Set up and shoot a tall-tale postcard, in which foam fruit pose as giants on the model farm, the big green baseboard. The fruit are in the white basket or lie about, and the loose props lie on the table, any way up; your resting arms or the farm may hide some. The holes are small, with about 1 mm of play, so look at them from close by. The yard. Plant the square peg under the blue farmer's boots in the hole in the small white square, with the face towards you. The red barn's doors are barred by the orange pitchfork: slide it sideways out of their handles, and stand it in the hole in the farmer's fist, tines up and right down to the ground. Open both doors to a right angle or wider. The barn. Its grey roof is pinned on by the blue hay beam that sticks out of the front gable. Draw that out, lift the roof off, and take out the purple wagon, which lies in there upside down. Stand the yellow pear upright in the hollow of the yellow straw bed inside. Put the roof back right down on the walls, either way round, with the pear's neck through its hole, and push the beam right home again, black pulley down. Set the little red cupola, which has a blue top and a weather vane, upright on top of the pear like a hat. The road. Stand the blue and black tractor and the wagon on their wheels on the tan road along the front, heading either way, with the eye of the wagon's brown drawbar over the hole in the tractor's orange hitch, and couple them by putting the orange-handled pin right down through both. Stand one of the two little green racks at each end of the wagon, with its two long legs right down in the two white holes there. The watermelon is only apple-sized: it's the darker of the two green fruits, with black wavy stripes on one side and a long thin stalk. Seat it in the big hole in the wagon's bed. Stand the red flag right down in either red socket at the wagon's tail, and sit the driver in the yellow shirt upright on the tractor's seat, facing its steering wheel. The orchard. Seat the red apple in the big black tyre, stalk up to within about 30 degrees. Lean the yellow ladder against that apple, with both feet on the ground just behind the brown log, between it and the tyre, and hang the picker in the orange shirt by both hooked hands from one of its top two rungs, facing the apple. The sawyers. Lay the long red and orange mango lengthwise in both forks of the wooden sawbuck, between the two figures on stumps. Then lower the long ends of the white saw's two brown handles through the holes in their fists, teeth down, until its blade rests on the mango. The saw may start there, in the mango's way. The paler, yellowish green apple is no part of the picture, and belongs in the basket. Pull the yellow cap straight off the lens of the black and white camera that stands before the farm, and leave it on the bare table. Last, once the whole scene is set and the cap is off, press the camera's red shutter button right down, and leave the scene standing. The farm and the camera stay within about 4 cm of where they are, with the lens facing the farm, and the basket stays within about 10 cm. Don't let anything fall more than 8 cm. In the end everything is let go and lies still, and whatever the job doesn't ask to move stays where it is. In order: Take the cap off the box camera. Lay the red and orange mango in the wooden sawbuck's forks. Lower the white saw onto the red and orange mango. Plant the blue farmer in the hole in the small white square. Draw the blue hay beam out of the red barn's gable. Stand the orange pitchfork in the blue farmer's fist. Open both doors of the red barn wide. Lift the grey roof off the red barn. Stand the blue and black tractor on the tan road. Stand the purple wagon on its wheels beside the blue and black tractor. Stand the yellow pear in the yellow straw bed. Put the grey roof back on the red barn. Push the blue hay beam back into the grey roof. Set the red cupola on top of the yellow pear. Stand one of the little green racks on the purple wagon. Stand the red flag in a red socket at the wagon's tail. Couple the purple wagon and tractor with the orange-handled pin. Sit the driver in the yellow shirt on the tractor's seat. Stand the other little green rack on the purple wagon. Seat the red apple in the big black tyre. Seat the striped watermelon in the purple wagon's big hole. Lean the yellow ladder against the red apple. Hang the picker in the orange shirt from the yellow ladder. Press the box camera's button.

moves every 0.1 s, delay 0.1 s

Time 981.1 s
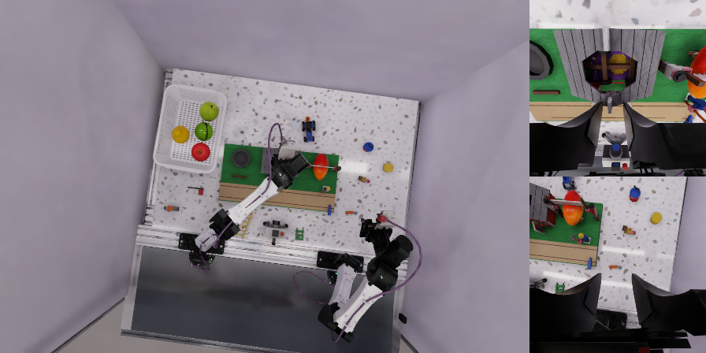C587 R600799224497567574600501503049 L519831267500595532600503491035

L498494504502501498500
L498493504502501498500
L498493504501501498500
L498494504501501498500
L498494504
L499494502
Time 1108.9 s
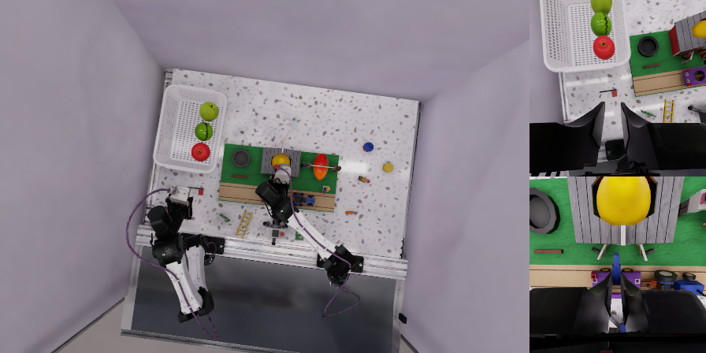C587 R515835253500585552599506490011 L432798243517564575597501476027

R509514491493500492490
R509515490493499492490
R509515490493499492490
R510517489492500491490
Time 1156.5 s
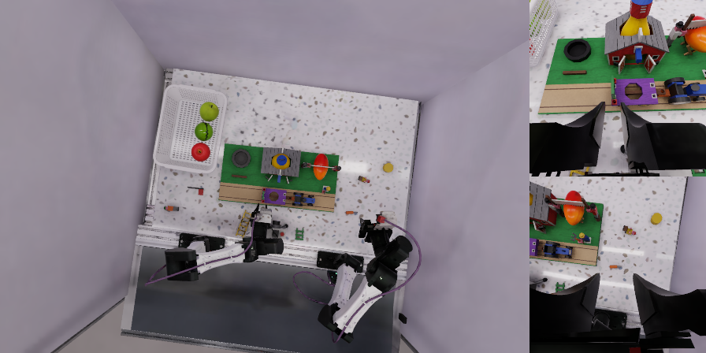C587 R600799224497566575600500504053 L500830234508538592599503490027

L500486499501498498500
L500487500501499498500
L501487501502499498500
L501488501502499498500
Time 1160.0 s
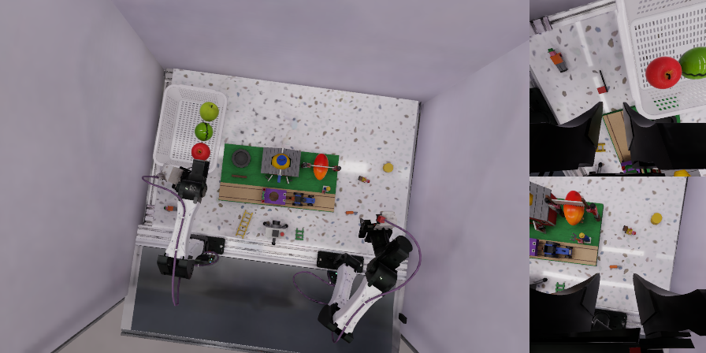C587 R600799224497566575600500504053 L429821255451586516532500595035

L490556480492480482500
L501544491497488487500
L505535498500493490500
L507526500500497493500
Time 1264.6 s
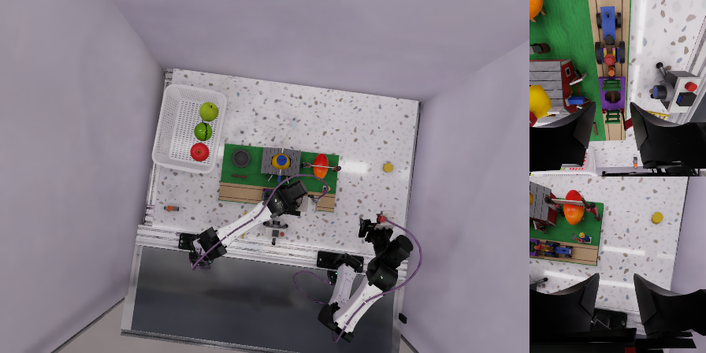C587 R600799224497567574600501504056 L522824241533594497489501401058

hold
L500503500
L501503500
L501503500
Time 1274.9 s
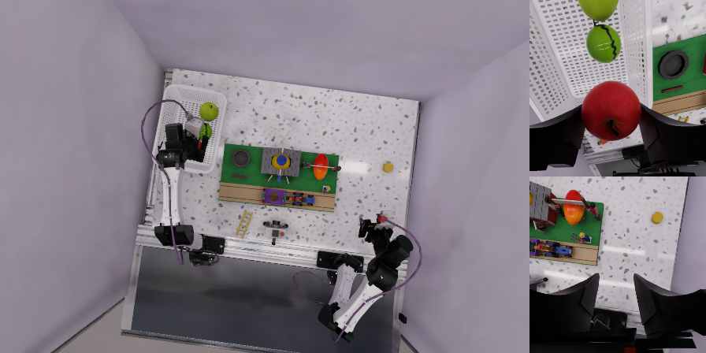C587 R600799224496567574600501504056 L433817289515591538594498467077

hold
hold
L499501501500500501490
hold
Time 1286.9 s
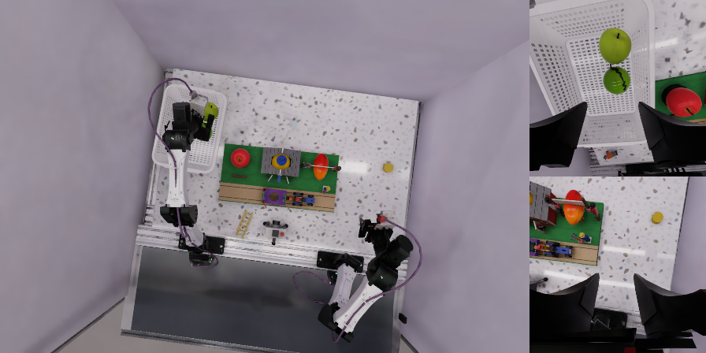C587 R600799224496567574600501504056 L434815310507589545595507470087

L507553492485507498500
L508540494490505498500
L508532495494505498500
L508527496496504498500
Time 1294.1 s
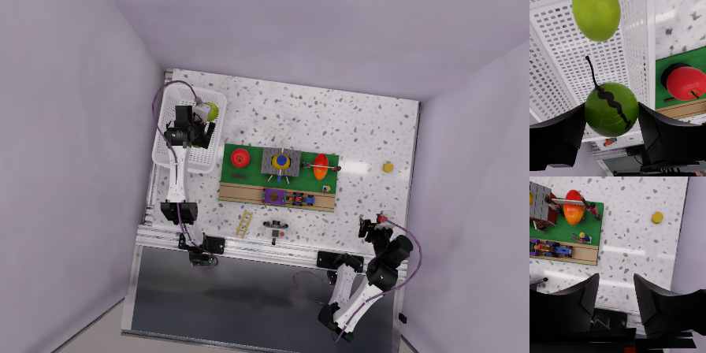C587 R600799224496567574600501504056 L436821301511595529593500464078

L496483499
L496484499
L497485499
L497488499
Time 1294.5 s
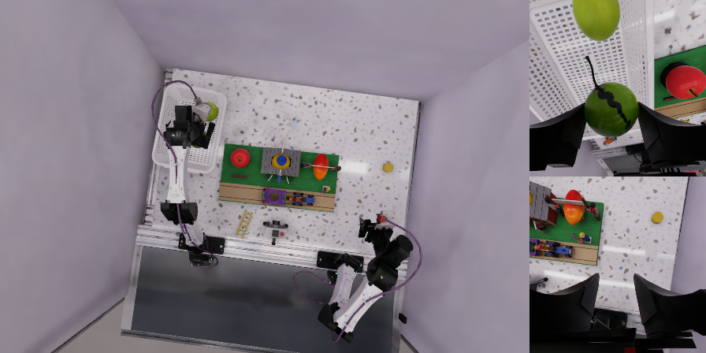C587 R600799224496567574600501504056 L436820301511595529593500464078

L497490499
L498491499
L500493500
L501496500
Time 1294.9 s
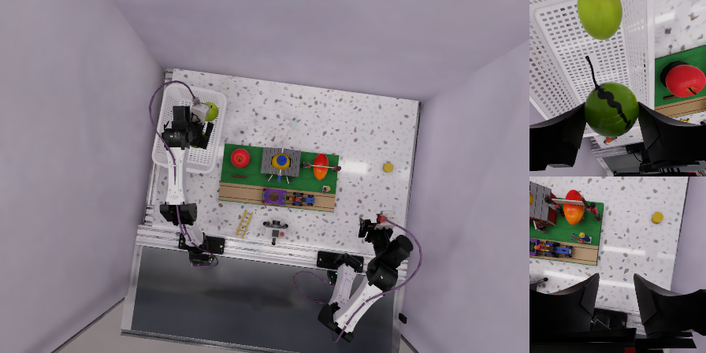C587 R600799224496567574600501504056 L435817300511595530593500464078

hold
L501503501
L501503501
L501503501
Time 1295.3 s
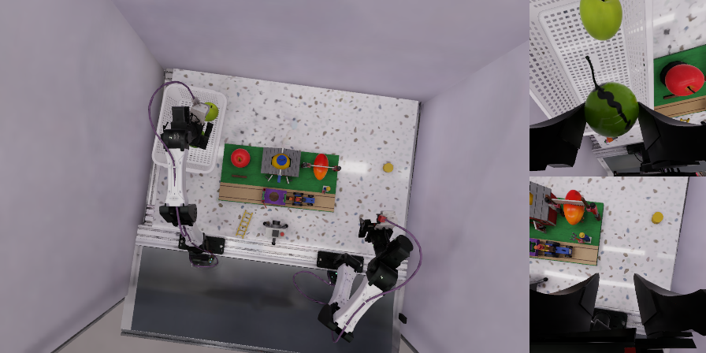C587 R600799224496567574600501504056 L435816300511594531593501464078

L501503501
L501503501
L501503501
L501503501
L501503501
L513499498501503500490
L525494496503505500490
L548490489507510500490
L569485481510515500490
L580482473513517499490
L580479471516517498490
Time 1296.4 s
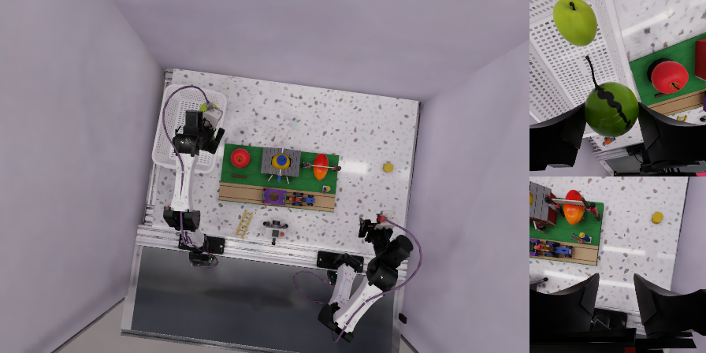C587 R600799224496567574600501504056 L448815296515593533588502452078

L573483468517514497490
L568489465516513496490
L565493460516513495490
L563495457515513493490
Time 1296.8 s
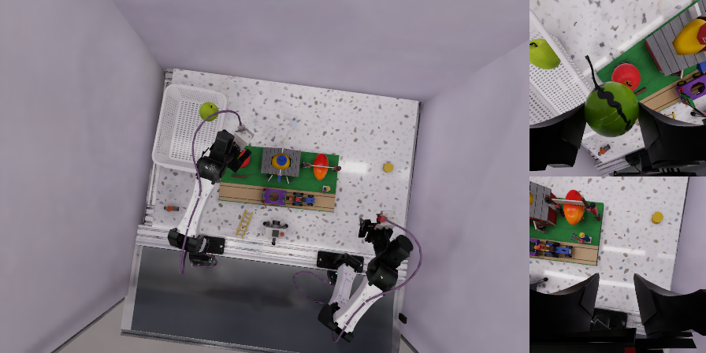C587 R600799224496567574600501504056 L472809283526587541575508435078

L559496451515514491490
L556496449515514490490
L550499444515514488490
L547501441514514487490
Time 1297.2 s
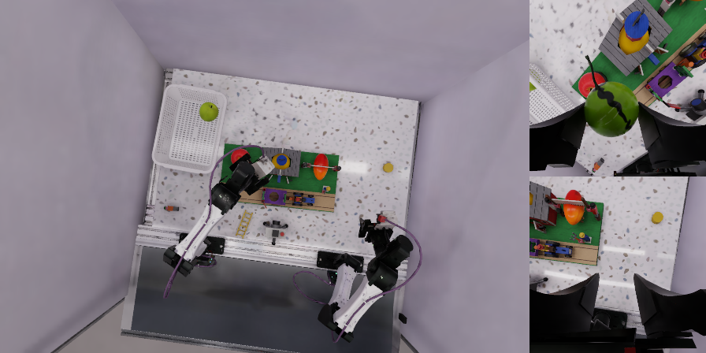C587 R600799224496567574600501504056 L491808264541580544560513421078

L541506438512515485490
L538507438511515484490
L539516465509509486490
L543523490506504489490
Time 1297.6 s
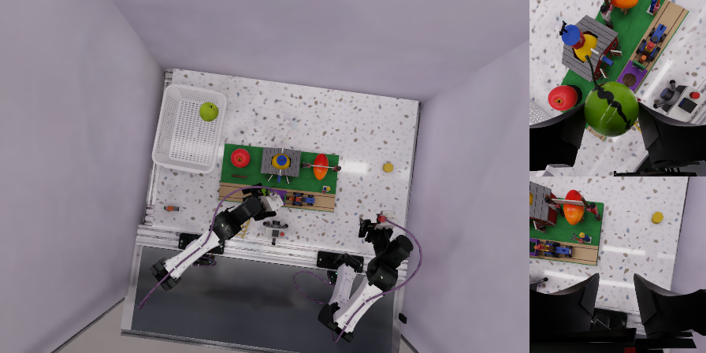C587 R600799224496567574600501504056 L502810241559570541543515411078

L540526513504498492490
L533531520502496495490
L521528514502496496490
L514523509502497496490
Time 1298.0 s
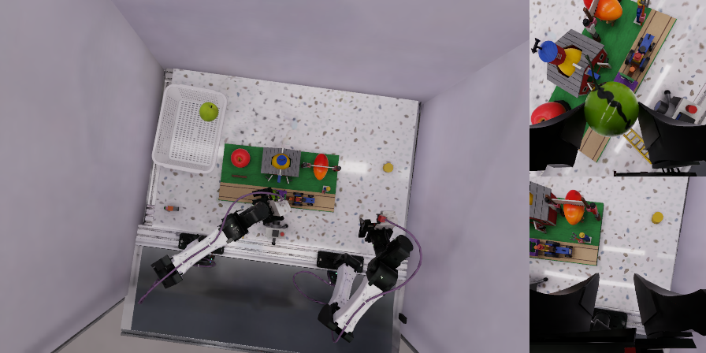C587 R600799224496567574600501504056 L511818241564566540540516410078

L509519505502497496490
L507517504501497497490
L506515503501497498490
L505512502500497498490
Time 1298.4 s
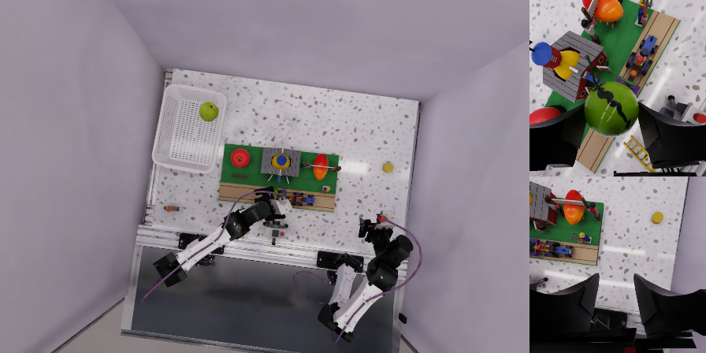C587 R600799224496567574600501504056 L513822243565564541541517410078

L505510502500497499490
L504510501
L503511501
L503511501
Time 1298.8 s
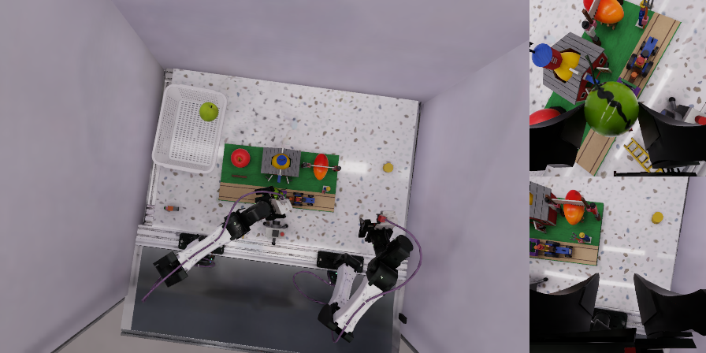C587 R600799224496567574600501504056 L513822243565563542541517410078

L502510500
L501506500
hold
hold
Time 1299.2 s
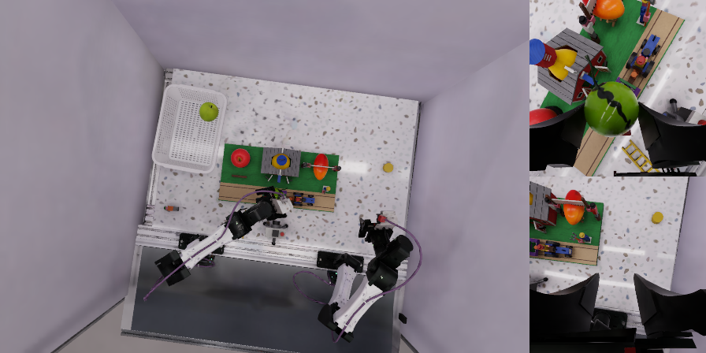C587 R600799224496567574600501504056 L514825243564563543543516411078

hold
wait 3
L499506500
L498513500500500499490
L499519500
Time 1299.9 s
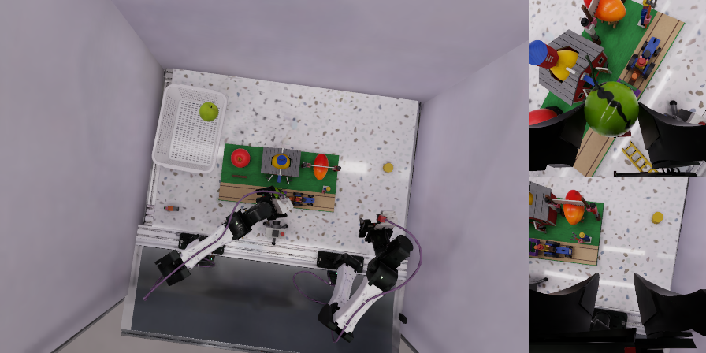C587 R600799224496567574600501504056 L514825243565563543544516412078

L499520500
L502512502
L504507503
L504506503
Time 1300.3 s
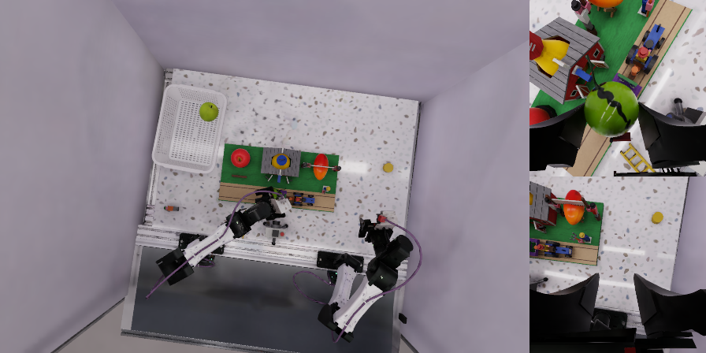C587 R600799224496567574600501504056 L513831242564564543543516411078

L503504502
L501505501
L501504501
L501504501
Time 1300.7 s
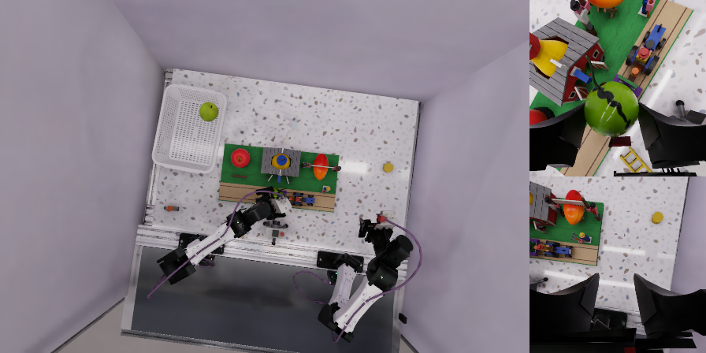C587 R600799224496567574600501504056 L513833243565563544544516412078

L501505501
L501506501
L501507501
L501507501
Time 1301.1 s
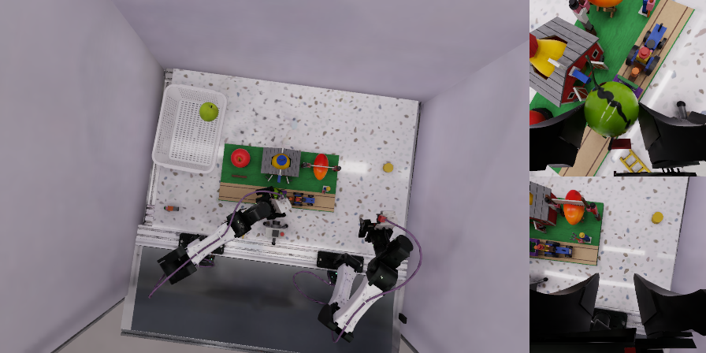C587 R600799224496567574600501504056 L514834243565562544544516412078

L500507500
L500505501
L500502501
hold
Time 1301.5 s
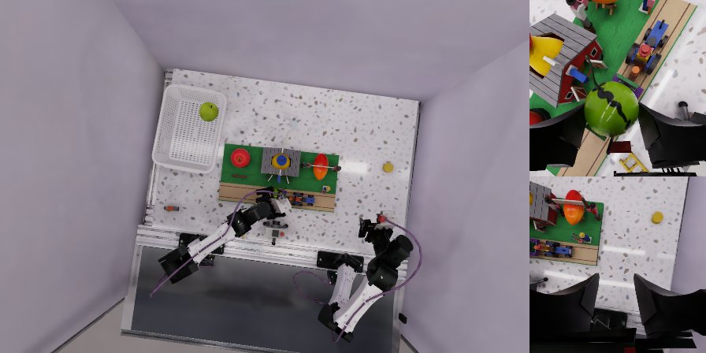C587 R600799224496567574600501504056 L514836243565562544544516412078

hold
hold
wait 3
L500501500500500500514
L500501500500500500510
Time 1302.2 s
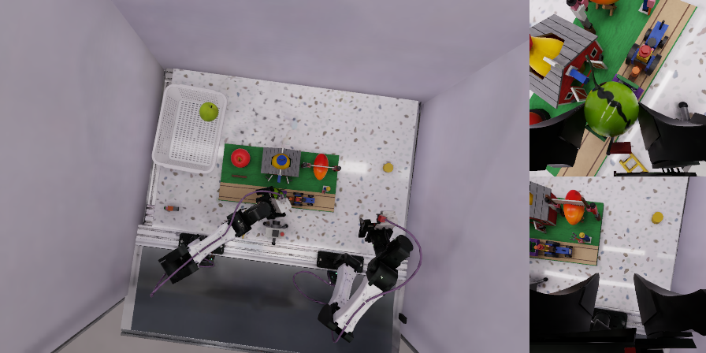C587 R600799224496567574600501504056 L514836243565562544544516412079

L500501500500500500508
hold
hold
hold
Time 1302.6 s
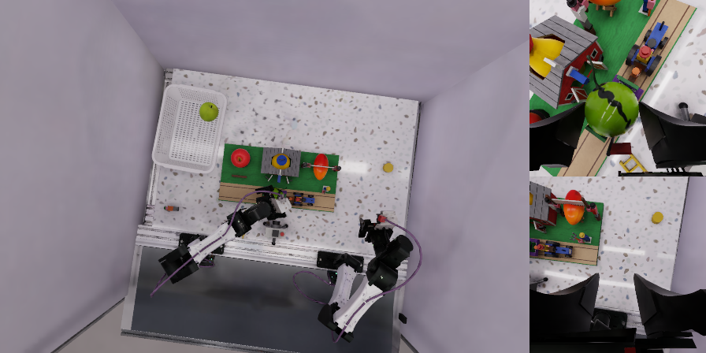C587 R600799224496567574600501504056 L514836243565562544544516412087

hold
L497492498
L495484496501500499500
L490478493
L486471490501500500500
L485473488
L485479487
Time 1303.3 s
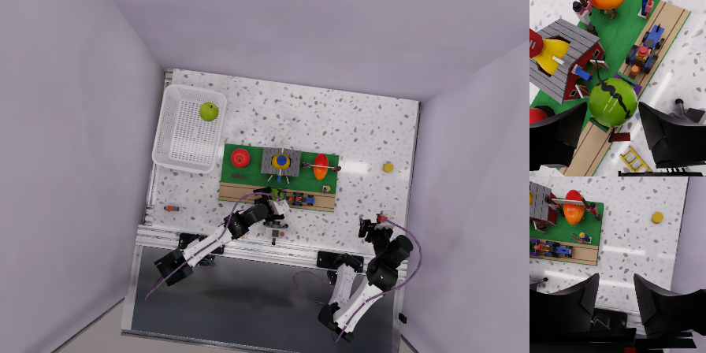C587 R600799224496567574600501504056 L512831242566560544544517412087

L488485490
L491487492
L495489494
L498490496
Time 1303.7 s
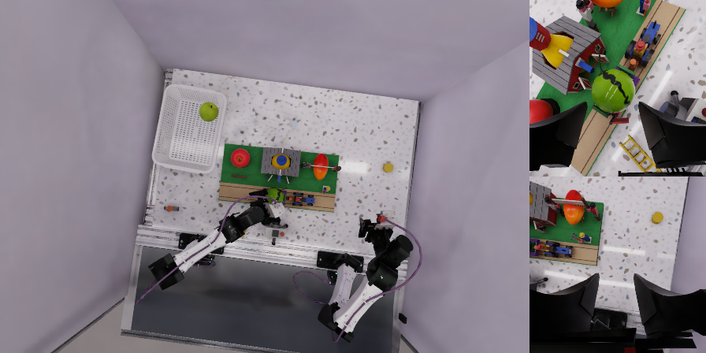C587 R600799224496567574600501504056 L508828239565562544544516412087

L500489497
L501489498
L502488498
L502488498
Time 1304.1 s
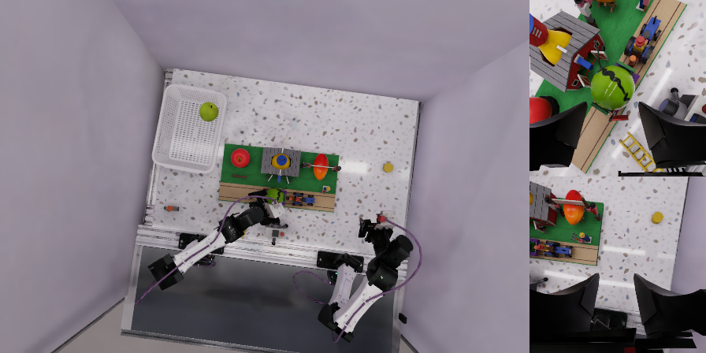C587 R600799224496567574600501504056 L507829239564563543544516411087

L503488499
L503489501
L502492502
L501497501
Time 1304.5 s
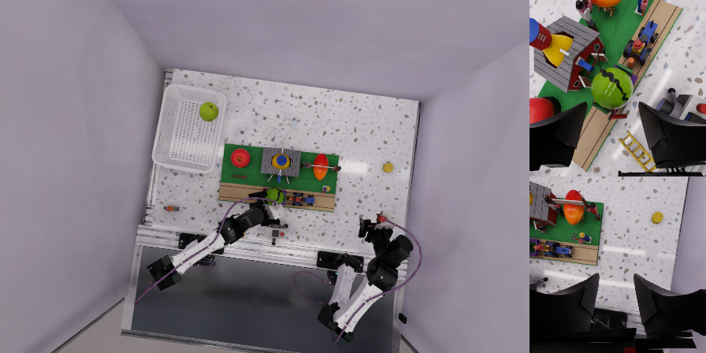C587 R600799224496567574600501504056 L508826238565562544543517412087

hold
hold
hold
hold
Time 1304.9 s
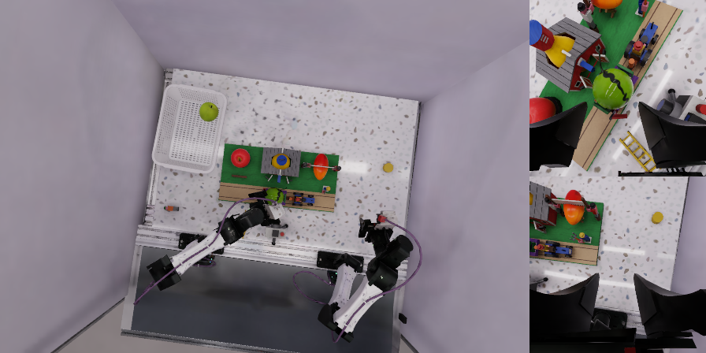C587 R600799224496567574600501504056 L508826238565562544544517412087

L497493495494497502470
L493487490488493504469
L482482479479486508478
L470486468471480512500
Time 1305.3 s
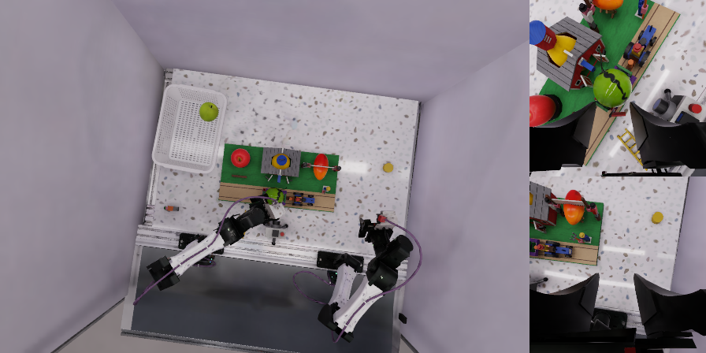C587 R600799224496567574600501504056 L508821237564564543547513412057

L457515459466474517500
L448541454463470522500
L441559452464467525500
L439560452466464527500
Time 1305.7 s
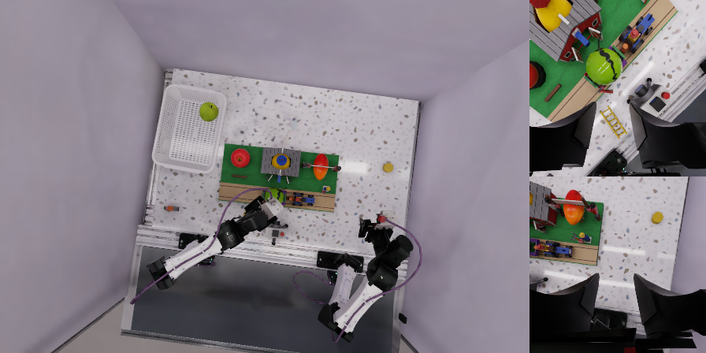C587 R600799224496567574600501504056 L501819228549579536564495423056

L441554456471464527500
L441548458475465527500
L449542466481471525500
L455538473485476522500
